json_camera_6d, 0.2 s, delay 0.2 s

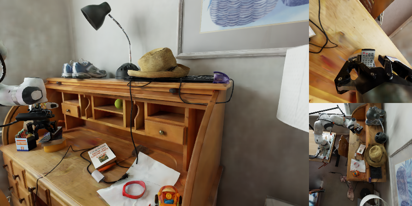R -631 204 874, 0 97 25, -98 4 -18, 74. Camera 464, 0 -98 -20
{"arm": {"position": [-0.631, 0.204, 0.874], "rotation": [0.189, 0.245, -0.951, -0.982, 0.044, -0.184], "gripper": 0.074}}

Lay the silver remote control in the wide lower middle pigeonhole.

{"arm": {"position": [-0.629, 0.208, 0.882], "rotation": [0.187, 0.264, -0.946, -0.982, 0.042, -0.182], "gripper": 0.034}}
